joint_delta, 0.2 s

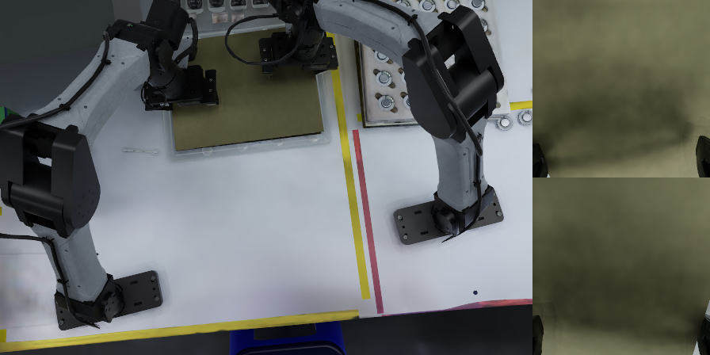R joints 28 122 92 -57 -9 35, 355 -116 42, -3 17 -99, -12 -98 -16, 97. L joints -31 124 94 -58 10 -19, 341 95 39, -7 -17 -98, -20 -96 18, 94. Camera 11 -6 870, 17 -1 -99, -24 -97 -3

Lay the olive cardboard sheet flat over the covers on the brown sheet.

R494500500491517499499 L506493497489480496501
